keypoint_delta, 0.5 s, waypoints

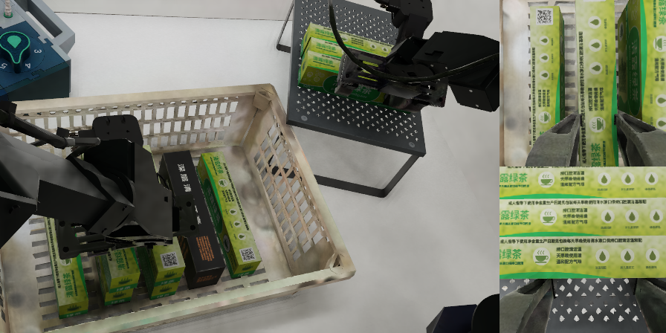R 326 554 578, 5 86 51, 100 0 -8, 69. L -5 624 329, -13 92 37, 95 0 32, 26. Camera 713, 21 78 58, 97 -26 0

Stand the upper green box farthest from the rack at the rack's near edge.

R509482471500498503500497504 L498472499474501492523501508
